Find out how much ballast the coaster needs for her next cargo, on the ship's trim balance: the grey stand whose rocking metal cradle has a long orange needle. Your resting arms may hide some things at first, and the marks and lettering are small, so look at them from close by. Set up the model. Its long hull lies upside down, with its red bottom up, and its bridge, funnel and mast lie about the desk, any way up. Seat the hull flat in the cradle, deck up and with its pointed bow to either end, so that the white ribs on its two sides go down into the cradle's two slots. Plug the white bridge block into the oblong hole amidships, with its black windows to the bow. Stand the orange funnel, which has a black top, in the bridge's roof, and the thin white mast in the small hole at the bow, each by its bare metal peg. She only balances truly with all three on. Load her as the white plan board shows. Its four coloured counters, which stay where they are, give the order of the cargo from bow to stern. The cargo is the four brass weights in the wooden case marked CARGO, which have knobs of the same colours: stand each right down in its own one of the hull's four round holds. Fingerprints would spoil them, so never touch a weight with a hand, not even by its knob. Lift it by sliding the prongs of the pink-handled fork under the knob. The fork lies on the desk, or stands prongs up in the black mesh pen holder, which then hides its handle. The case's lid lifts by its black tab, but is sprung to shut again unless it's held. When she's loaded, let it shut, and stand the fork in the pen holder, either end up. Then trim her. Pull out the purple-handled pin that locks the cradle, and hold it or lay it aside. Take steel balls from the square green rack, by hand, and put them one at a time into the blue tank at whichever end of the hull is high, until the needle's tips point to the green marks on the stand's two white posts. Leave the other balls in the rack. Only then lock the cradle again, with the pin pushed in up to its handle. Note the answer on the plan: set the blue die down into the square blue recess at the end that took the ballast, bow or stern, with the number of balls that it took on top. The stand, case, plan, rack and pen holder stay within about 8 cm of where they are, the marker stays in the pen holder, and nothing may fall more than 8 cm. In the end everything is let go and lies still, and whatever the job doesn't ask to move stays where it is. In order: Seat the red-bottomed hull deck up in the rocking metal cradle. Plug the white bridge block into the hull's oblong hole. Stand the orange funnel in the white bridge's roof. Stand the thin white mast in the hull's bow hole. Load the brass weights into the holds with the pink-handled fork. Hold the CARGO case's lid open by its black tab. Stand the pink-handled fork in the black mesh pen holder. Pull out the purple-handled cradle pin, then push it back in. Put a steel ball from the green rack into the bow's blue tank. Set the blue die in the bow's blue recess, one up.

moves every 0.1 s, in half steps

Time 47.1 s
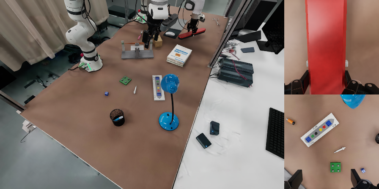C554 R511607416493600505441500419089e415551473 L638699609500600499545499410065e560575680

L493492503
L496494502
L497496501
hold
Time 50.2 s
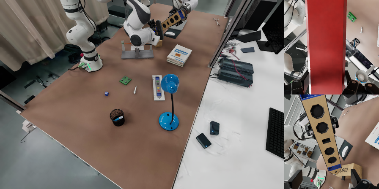C554 R530626501545525586532585458089e405547482 L555624523431512428554574461065e554575674

R507502500 L469478372488490558490
R507502500 L488482391488490547490
R507502500 L502486403491490539490
R507502500 L516488423493490528490
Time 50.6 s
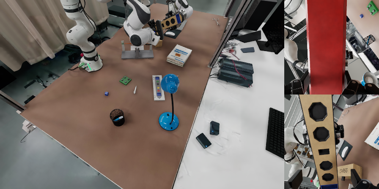C554 R530626501545525586533585458089e405547482 L546623512431497428540582459065e554584666

R507502500 L526490436494490522490
R504502500 L535490453495490516490
L540490464495490513490
L542492469496490511490
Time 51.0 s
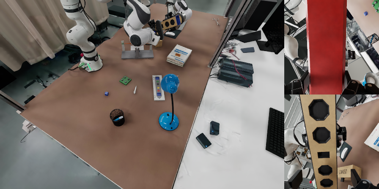C554 R531627501546525585533584457089e405547482 L544622507431493428536583458065e554589663

L540494472496490511490
L539494474497490510490
L536496475497490510490
L536494475497490510490
L536496475497490510490
L536496475497490510490
L536496475497490510490
L536496475497490510490
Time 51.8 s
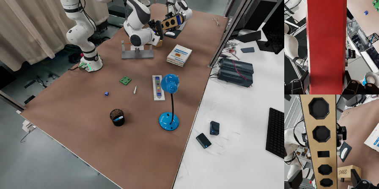C554 R531627501546525585533584457089e405547482 L545622507431493428535584458065e554589663

L536496475497490510490
L533496480497492510490
L525496485496494507490
L517494491
